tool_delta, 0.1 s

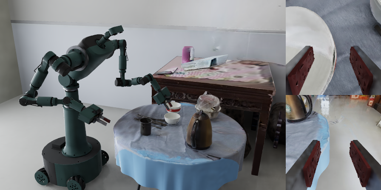R -211 683 1409, 87 35 -34, -36 -1 -93, 31. L 205 804 1932, 54 82 -17, -57 20 -80, 38. Camera 880, 0 34 94, 100 0 0

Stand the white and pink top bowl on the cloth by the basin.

R498500500500499499498 L507516470497496500501
